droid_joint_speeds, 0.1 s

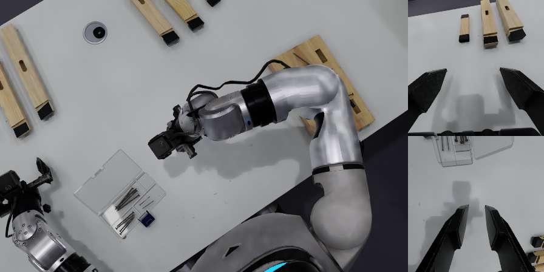R joints -74 -46 74 -15 47 60 29, 269 -27 74, 10 33 -94, 99 0 11, 25. L joints -25 27 7 28 -5 30 -20, 415 278 32, 84 -1 -53, -8 -99 -10, 85. Camera 142 -9 773, 14 -10 -98, -58 -81 0

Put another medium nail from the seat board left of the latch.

[0.07, -0.58, 0.13, 0.05, -0.20, -0.46, 0.43, 0.69, 0.00, 0.00, 0.00, 0.00, 0.00, 0.00, 0.00, 0.00]
